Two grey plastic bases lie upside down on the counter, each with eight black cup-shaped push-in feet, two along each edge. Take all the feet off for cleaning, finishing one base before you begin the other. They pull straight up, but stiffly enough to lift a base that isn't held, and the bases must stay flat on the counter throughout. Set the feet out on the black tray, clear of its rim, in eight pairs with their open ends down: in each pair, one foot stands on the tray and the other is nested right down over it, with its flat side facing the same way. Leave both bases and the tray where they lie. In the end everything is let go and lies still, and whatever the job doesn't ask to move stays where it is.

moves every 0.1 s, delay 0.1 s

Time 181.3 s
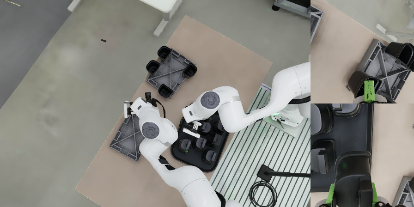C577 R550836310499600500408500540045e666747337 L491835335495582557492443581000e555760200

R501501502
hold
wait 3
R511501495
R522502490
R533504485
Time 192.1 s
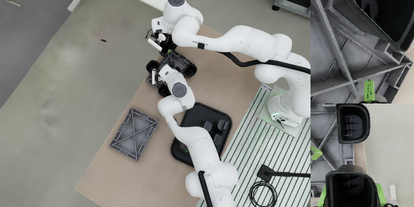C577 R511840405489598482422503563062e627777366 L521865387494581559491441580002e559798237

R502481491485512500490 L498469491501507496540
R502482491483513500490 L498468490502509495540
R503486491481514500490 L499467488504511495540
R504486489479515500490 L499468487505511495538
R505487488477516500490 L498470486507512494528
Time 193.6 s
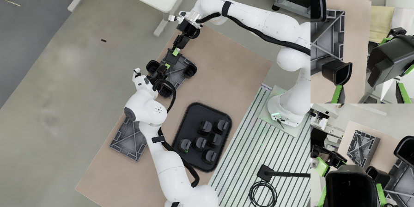C577 R521822388444529423485589544062e649761372 L515824370550544575513411544071e534786214

R510496490476515500490 L495488494515509495500
R510496493478514500490 L498491496514508495500
R509496494480512501490 L499491497513508495500
R508496496483510501490 L501493501512506496500
R508497497484509501490 L503494503511506497500
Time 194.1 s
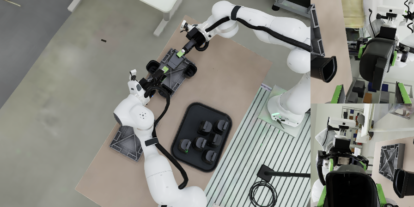C577 R526821383425498433493600505062e656755368 L514820367565519573509402517071e527796213

R506497498488507501490 L508496508508504498500
R505497499491506501490 L510497511506503498500
R502497501496503501490 L516498517503501499500
R501497501 L519499521
R499496502 L518500521
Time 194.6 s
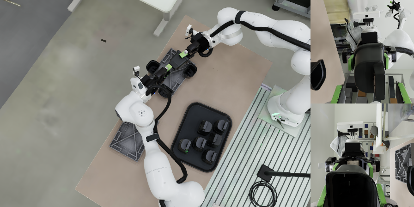C577 R529821382420490440493599493062e658753366 L520820372569510571507401508071e527803218

R499498502 L514501518
R499498502 L507501510500500501460
R499499502 L503500506500500501460
L501499503500500500460
L500499501500500500460
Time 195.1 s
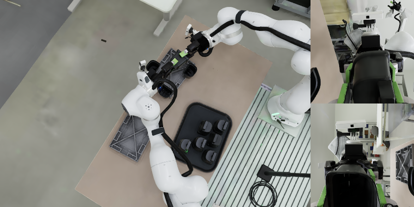C577 R529821382420490440493599493062e658753366 L526820379569511571508401508052e532806224

L499500500500500500460
L499499499500500500460
L499499499500500500460
hold
R500499500500500500514
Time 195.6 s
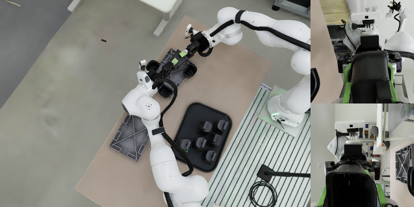C577 R528821382420490440493599493062e658753366 L526820379569511571507401508047e532807224

R500499500499500500514
R502500502499500500514 L499500499
R504503504500501499508 L498500499
R510504509 L494498495
R514504512 L491498491
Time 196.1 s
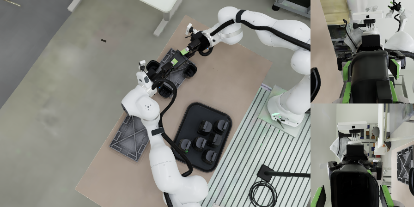C577 R529820383420489441492599492076e659753366 L525820379569511571507401508046e531806224

R516504513500501497500 L494499484499504506490
R515506510500502494500 L500501481498508511490
R513507505500503490500 L507503479495512517490
R512508504499504487500 L510506478495514520490
R511510503498506484500 L515509474494516523490
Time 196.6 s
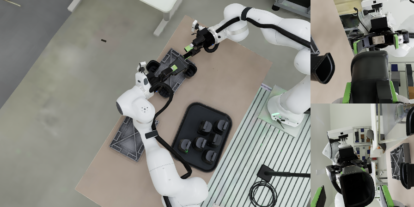C577 R536823390417498445504599491077e663751363 L526822368575530558531405509046e532802222

R511511502498507482500 L517510472494517525490
R510511499499507480500 L520513468493518528490
R510511499498508479500 L522513466494519529490
R509513498498509478500 L525515463494518529490
R509514497498509477500 L526518461494518528490
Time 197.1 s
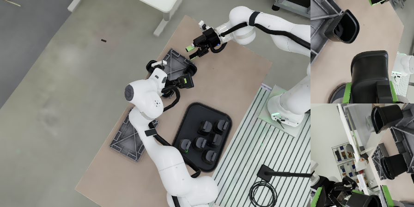C577 R540827391414522455532593484077e671747354 L535828353567567531570429502046e539792222

R509513496498509476500 L526521460495518529490
R508513496498509475500 L526522462496517529490
R509514496498509475500 L525523463497516528490
R508513497498510475500 L524524464497516527490
R508513497498510475500 L519526468497514524490
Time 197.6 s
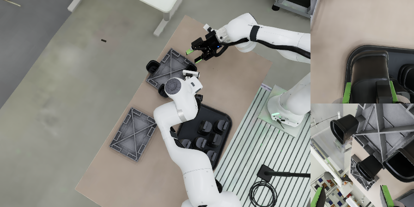C577 R544834389424555466564571472077e676745346 L549839332531595507593471478046e552768211

R507512496498510475500 L518527471498513522490
R507512496498509475500 L513529477499510517490
R507511497498509476500 L510529481500507513490
R506512498498509478500 L503531492500503506490
R505511499498508479500 L499533499
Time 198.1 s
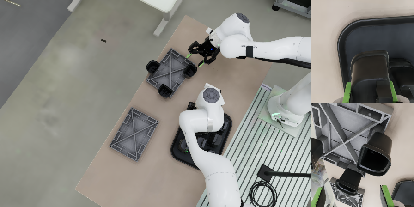C577 R548840386449582473582537456077e675745345 L557854319500600500592499460046e564758203

R504509498499507480500 L497529504
R503507498499507482500 L498524503
R503506498499507485500 L500514502
R503507498499505486500 L500509502
R502505500500504489500 L499506503
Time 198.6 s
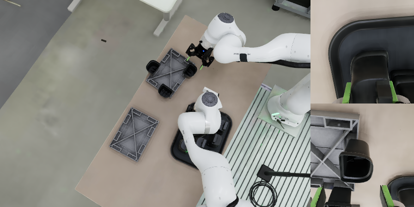C577 R550845384474593475583508444077e669746349 L557867319500600499592500460046e562760206

R500503500500503492500 L499505502
R500502500500502496500 L499502502
hold
hold
hold
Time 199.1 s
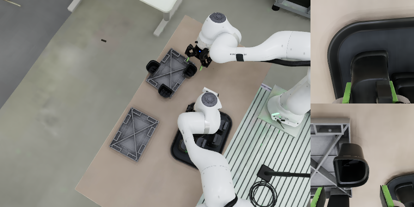C577 R550846383482595475581499441077e666747351 L557868319500600499592500460046e561761207

hold
hold
hold
R498507499 L500501501501500500514
R497515497 L500500501501500500511
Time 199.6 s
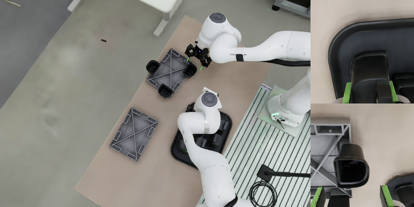C577 R550846384482595475581500441077e666748352 L557868319500600500592500460046e562761207

R495524495 L500497500500500500511
R494527494 L499493500500500500505
R495525494 L500481500
R496523495 L501472499
R497517496 L502463499
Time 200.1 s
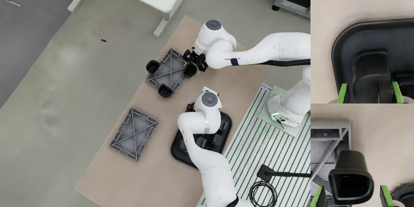C577 R548858381483595475581500441077e662749354 L556865320499600501592501460058e562760206

R497513497 L501460499
R498507498 L495467509502497498460
R499504500 L489474518506493496460
L481485531509489494460
L477491538511486493460
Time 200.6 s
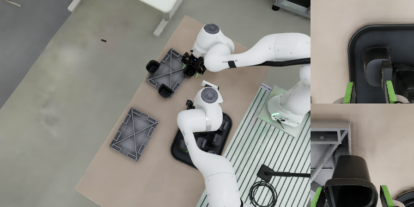C577 R547862380482595475581500441077e659750355 L553848325502600506594500467039e563759204

L474497546512484494467
L472501549513482494477
L470505553513480496487
L469508555513480497500
L470511555511480499500
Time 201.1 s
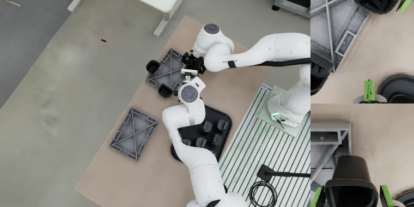C577 R547863380482595475581500441077e659750355 L538849349505595530600495499001e555768213

L471513554510479499500
L473515550508480501500
L475516546506481502500
L480519537504484502500
L483519531503488502500
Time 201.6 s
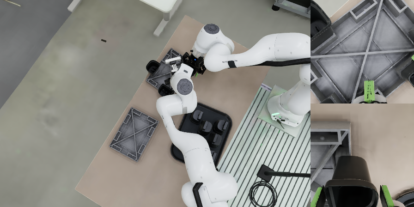C577 R547863380482595475581500441077e659750355 L524859373492590544594492533001e554786228

L490521516502494501500
L495521505
L499516499
L499511499
L500506501
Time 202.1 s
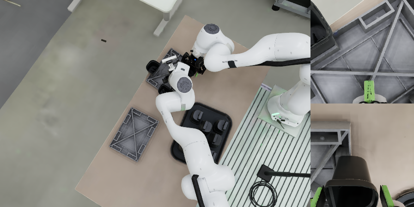C577 R547863380482595475581500441077e659750355 L521870379487589545591493540001e555797235

L500504501
L500505500
L500508498
R500500500501499500460 L501511497
R500500500501499500460 L501515495
